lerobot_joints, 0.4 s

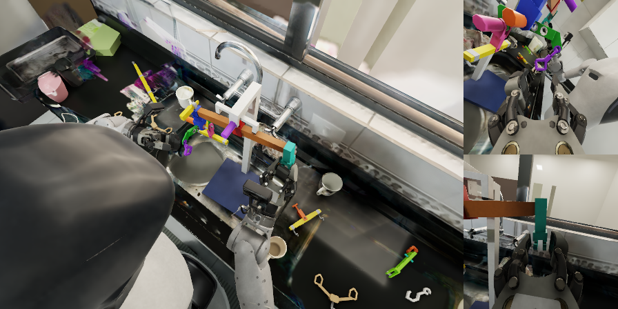R joints 105 60 -127 -121 -87 35 -2, 468 -108 308, 86 17 47, 10 -98 17, 38. L joints 94 -39 -90 -95 -36 -56 -56, 348 230 192, 29 -95 15, -71 -10 70, 41. Camera 149 -174 931, 35 28 -89, 62 -78 0
{"right_j1.pos": 105.2, "right_j2.pos": 60.3, "right_j3.pos": -127.5, "right_j4.pos": -120.7, "right_j5.pos": -86.6, "right_j6.pos": 34.9, "right_j7.pos": -1.8, "right_grip.pos": 31, "left_j1.pos": 94.4, "left_j2.pos": -38.7, "left_j3.pos": -89.5, "left_j4.pos": -95.3, "left_j5.pos": -36.0, "left_j6.pos": -55.8, "left_j7.pos": -56.1, "left_grip.pos": 34}

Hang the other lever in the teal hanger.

{"right_j1.pos": 100.3, "right_j2.pos": 58.0, "right_j3.pos": -127.6, "right_j4.pos": -122.9, "right_j5.pos": -86.9, "right_j6.pos": 36.5, "right_j7.pos": -4.6, "right_grip.pos": 32, "left_j1.pos": 94.4, "left_j2.pos": -38.7, "left_j3.pos": -89.5, "left_j4.pos": -95.3, "left_j5.pos": -36.0, "left_j6.pos": -55.8, "left_j7.pos": -56.1, "left_grip.pos": 35}
